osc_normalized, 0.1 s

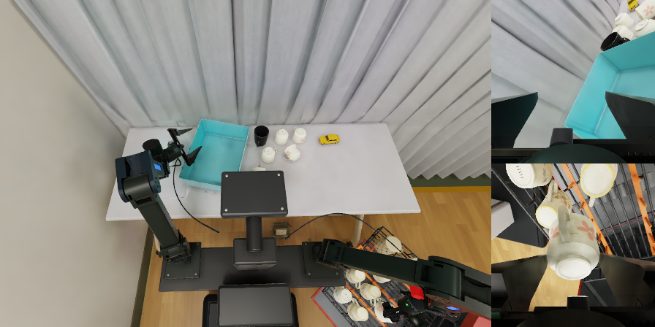R -190 -522 -8, -33 14 -93, 15 -97 -20, 63. L 449 231 205, 69 -71 -16, -53 -34 -78, 84. Camera -84 23 993, 47 0 -88, 0 -100 0

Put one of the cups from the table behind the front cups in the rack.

[-0.086, -0.026, -0.020, -0.030, 0.006, -0.053, 0.49, 0.000, 0.000, 0.000, 0.000, 0.000, 0.000, -1.00]
